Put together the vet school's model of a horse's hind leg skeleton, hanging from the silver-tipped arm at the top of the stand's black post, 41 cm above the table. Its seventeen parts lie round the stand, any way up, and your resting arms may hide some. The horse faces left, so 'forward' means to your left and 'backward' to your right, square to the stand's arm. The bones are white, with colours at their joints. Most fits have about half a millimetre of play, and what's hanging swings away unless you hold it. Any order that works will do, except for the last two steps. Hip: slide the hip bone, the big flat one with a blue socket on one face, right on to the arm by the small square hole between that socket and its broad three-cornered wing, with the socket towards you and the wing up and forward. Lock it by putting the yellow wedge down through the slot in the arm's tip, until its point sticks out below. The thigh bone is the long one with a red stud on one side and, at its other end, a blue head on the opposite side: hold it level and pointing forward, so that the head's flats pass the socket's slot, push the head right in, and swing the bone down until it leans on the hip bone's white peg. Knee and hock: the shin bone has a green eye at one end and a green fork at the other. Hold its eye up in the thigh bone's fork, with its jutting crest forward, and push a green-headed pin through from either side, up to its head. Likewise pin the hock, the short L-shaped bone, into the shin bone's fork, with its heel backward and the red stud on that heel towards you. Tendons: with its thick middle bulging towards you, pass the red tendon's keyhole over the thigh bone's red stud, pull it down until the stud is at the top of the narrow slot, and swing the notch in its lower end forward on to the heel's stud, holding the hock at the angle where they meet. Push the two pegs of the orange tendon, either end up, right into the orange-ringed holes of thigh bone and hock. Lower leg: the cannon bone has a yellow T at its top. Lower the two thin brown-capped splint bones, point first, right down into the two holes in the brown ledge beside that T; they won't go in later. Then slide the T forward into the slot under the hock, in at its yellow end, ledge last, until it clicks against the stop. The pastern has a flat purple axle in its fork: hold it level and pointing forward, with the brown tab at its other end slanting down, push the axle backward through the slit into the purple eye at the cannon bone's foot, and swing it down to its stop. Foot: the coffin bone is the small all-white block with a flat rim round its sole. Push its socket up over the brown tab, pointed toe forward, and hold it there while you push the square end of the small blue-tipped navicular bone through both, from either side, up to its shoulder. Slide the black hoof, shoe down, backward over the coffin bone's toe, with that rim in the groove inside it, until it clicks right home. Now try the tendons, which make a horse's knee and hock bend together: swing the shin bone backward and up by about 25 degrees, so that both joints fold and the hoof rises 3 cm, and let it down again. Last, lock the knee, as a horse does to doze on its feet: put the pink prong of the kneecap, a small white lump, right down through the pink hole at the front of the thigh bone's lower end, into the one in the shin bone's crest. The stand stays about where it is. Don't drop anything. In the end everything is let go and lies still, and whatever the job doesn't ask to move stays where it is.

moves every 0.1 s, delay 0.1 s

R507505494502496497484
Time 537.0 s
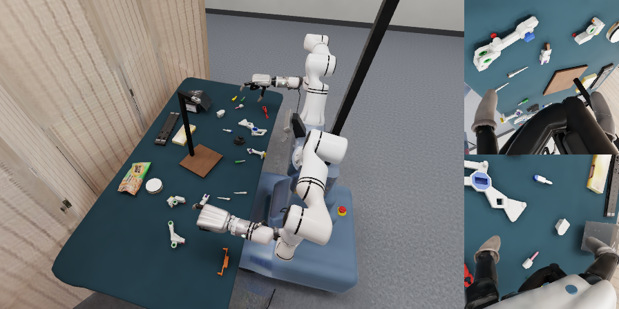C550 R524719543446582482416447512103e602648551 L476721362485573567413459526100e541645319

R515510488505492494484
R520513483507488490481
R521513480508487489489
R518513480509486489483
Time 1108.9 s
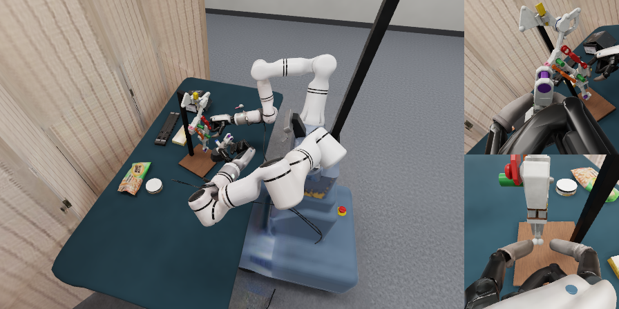C550 R471727471448550431420498559020e528649494 L492667405436522574573546550015e525619333

R501501498
R501501498
R501501498
R501501498
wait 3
L495511509501496504490
L491521517501492507490
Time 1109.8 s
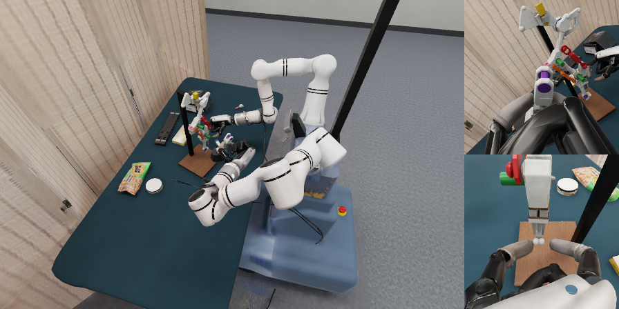C550 R471727471448550431419498559020e528649494 L492668405435520573572547551016e525619333

L488527519500490507490
L486528518500489507490
L486529518500489506490
L485530516498491505490
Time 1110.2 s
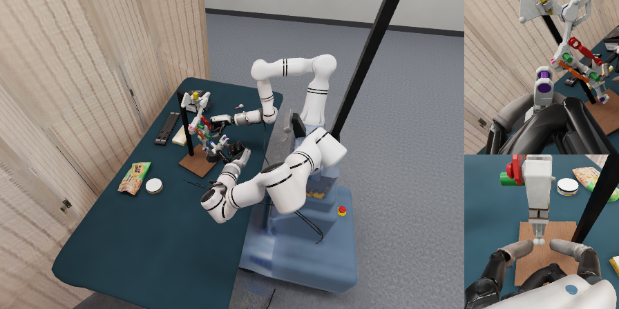C550 R471727471448550431419498559020e528649494 L488677412426513566561553559016e526621332

L484530514497492504490
L483529514496492505490
L491517510498495503490
L489517510498496502490
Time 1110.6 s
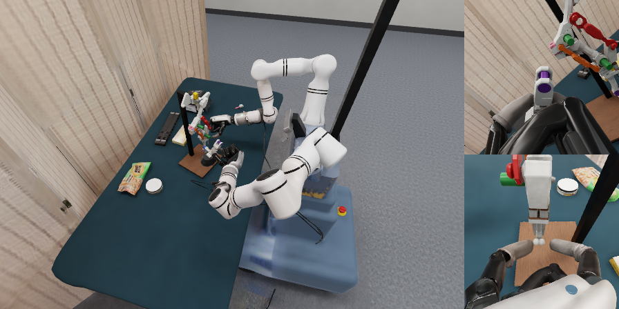C550 R471727471448550431419498559020e528649494 L481690418417510555549560563016e523627331

L485523512496496503490
L482529513494495504490
L489518508497496502490
L489518509496497501490
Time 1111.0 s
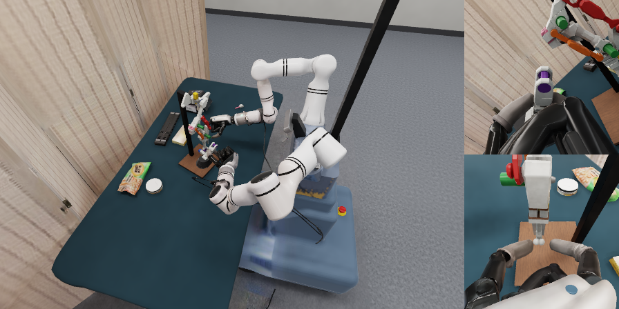C550 R471727471448550431419498559020e528649494 L476698422413509549542565563016e520632333

L485524512495497502490
L481529514493496504490
L489518508496497502490
L489517509496498502490
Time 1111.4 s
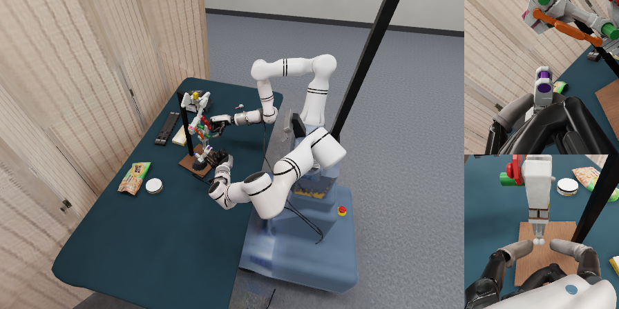C550 R471727471448550431419498559020e528649494 L470707426411510544537571560016e516637337

L484524511493497503490
L482529515492497503490
L490517510495499502490
L490518510495499502490
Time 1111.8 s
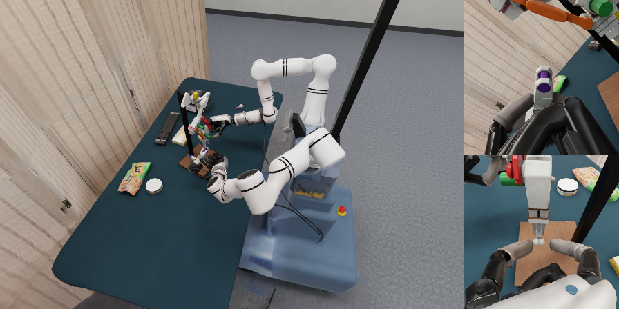C550 R471727471448550431419498559021e528649494 L464716430409510540533577555016e512641342

L485525512492498503490
L483529516491498503490
L490517511495499502490
L491517512494500502490
